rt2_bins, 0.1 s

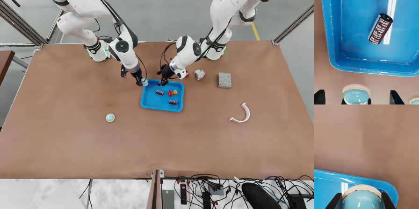R 341 -109 121, 0 14 -99, -100 -6 -1, 55. L 352 20 165, 1 -57 -82, 100 2 0, 88. Camera 816 24 948, -33 -1 -94, 0 100 -1

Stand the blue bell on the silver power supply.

0 128 135 128 128 128 127 211 128 128 128 128 128 128 0
